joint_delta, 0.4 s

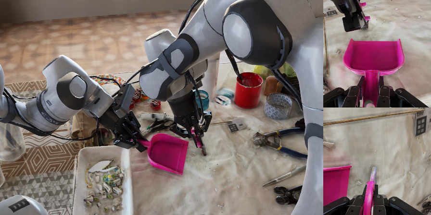R joints 25 27 -5 -116 -12 121 37, 488 -175 47, -25 -33 -91, -12 -92 36, 11. L joints 39 57 -58 -117 8 144 95, 510 -9 41, -24 -63 -74, -94 35 1, 27. Camera -349 82 887, 76 -13 -63, -17 -99 0

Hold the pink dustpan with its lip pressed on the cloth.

R502510516519528481504489 L500500500500500500500473
